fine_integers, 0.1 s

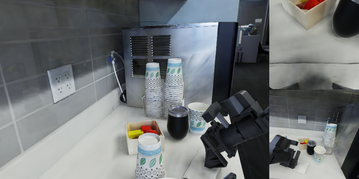R 333 -29 16, 72 3 -69, 6 -100 1, 73. Camera 190 499 428, 62 -72 -31, -76 -64 -5
33343,-2909,1623,-28789,-953,-12233,7344

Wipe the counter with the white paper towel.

31952,719,275,-28987,-1503,-10846,7343
